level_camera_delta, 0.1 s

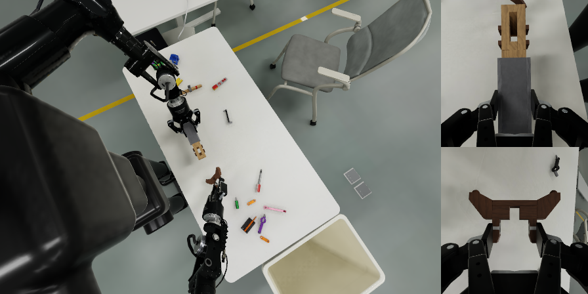R -8 766 24, 13 62 77, 49 -72 49, 52. L -131 738 244, 21 86 -46, -91 0 -42, 47. Camera 846, 0 97 23, 100 0 0

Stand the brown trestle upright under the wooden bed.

R500497503501487487487 L499500500500500500489
